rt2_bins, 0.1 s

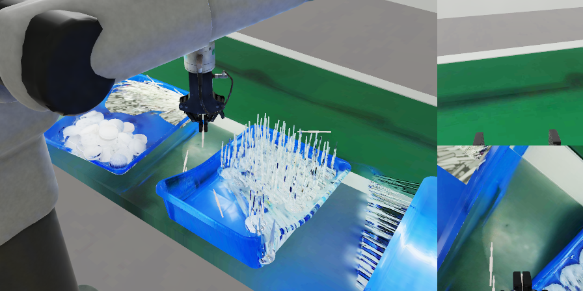R 400 -73 74, 2 -2 -100, 60 -80 3, 2. L 561 223 105, 94 -14 -32, -15 -99 -1, 70. Camera -206 -564 634, 63 47 -62, 60 -80 1

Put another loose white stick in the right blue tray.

0 117 123 128 127 128 132 255 128 128 128 128 128 128 0
